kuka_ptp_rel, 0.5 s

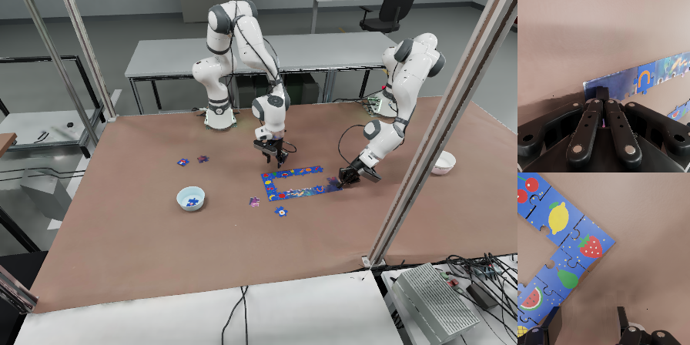R joints 34 18 -3 -139 7 157 67, 417 -274 33, -1 1 -100, -67 -74 0, 58. L joints -20 56 -22 -87 -29 157 -6, 587 7 16, 1 -57 -82, 1 -82 57, 0. Camera 1492 -486 987, -73 9 -68, 12 99 0

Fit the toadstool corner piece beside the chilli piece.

R: PTP_REL {A1 -7.91, A2 -4.21, A3 1.18, A4 -7.29, A5 0.13, A6 2.81, A7 -19.97}
R: GRIP(57.5)
L: PTP_REL {A1 -0.01, A2 0.02, A3 0.01, A4 0.05, A5 0.01, A6 -0.03, A7 -0.01}
L: GRIP(0.0)
